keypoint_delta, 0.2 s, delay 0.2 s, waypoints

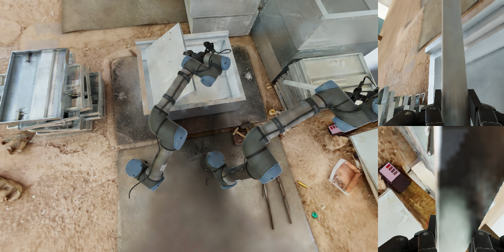R 935 690 376, 65 63 42, 13 -64 76, 30. L 33 906 793, -71 44 56, 61 77 17, 29. Camera 1374, 5 95 31, 100 -5 0

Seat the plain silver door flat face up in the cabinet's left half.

R500501500503481523495519477 L532610513461454488503495499
